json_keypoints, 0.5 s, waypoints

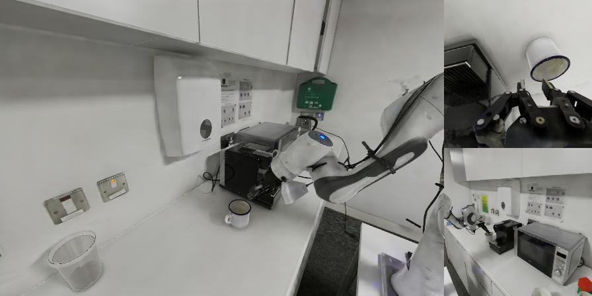R 558 190 125, 57 5 -82, 13 98 15, 36. Camera 293 702 546, 60 -71 -36, -77 -64 0
{"arm": {"points": [489.5, 183.9, 223.9, 554.1, 162.2, 121.2, 561.7, 217.2, 129.7]}}

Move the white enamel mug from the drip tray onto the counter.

{"arm": {"points": [500.5, 188.2, 225.6, 566.6, 167.1, 123.8, 575.0, 221.6, 133.4]}}
